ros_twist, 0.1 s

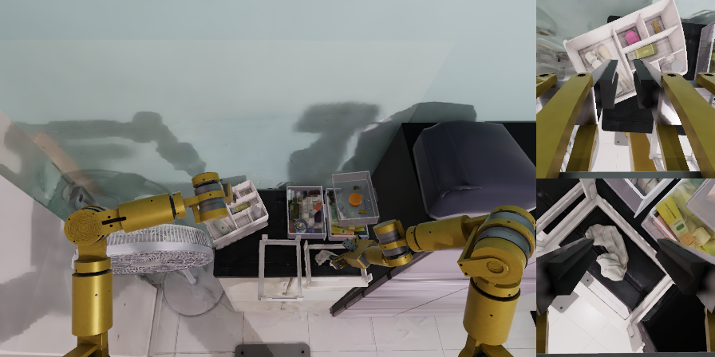R 418 -222 113, 34 18 -92, 69 -71 12, 65. L 547 186 253, 31 0 -95, 8 -100 3, 17. Camera 57 56 1273, 50 -2 -87, -1 -100 1

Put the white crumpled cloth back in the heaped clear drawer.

right_twist: {linear: {x: -0.049, y: 0.003, z: -0.077}, angular: {x: -0.04, y: 0.04, z: 0.32}}
right_gripper: {position: 0.066}
left_twist: {linear: {x: 0.000, y: 0.000, z: 0.000}, angular: {x: 0.00, y: 0.00, z: 0.00}}
left_gripper: {position: 0.016}
